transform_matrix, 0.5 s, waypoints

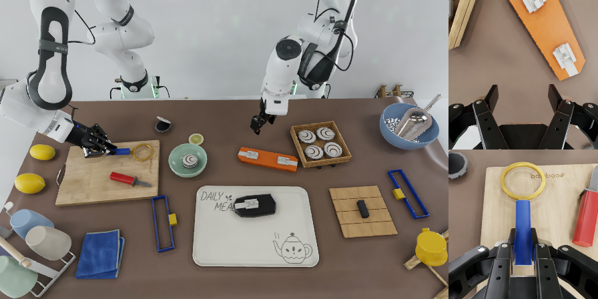R 443 -413 66, -3 64 -76, 100 4 -1, 20. L 373 129 88, -5 -7 -100, 65 -76 2, 74. Camera 1044 -44 891, -58 3 -81, 3 100 1
right matrix: -0.021 0.999 -0.034 0.443 0.764 0.038 0.644 -0.413 0.645 -0.012 -0.764 0.066; gripper: 0.020
left matrix: 0.761 0.646 -0.050 0.373 0.643 -0.763 -0.070 0.129 -0.084 0.021 -0.996 0.088; gripper: 0.074

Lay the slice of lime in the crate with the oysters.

right matrix: -0.026 0.999 -0.024 0.451 0.755 0.036 0.654 -0.415 0.655 -0.001 -0.756 0.050; gripper: 0.000
left matrix: 0.782 0.622 -0.032 0.383 0.621 -0.783 -0.025 0.039 -0.040 -0.001 -0.999 0.080; gripper: 0.073
